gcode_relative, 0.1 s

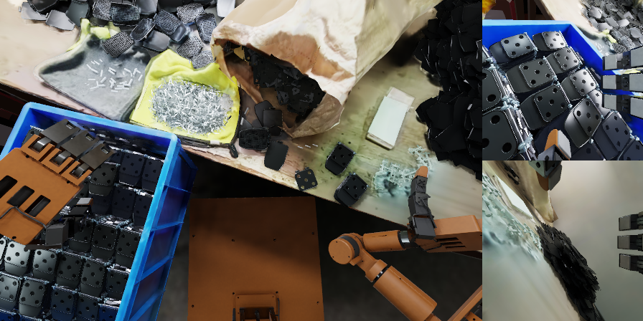R 319 -437 103, 93 -1 -38, 2 100 1, 114, tips -129 -30 147, -227 -163 110, -205 -195 107, -177 -221 95. L 313 431 98, 0 38 -92, 99 15 7, 88, tips -132 49 137, -180 149 125, -156 178 123, -128 201 112. Camera 271 62 636, 17 -1 -98, -2 -100 1

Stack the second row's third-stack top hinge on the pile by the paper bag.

T2 G91 G1 X0.7 Y-0.9 Z-3.4 A0.0 B0.0 C0.0 S87.5
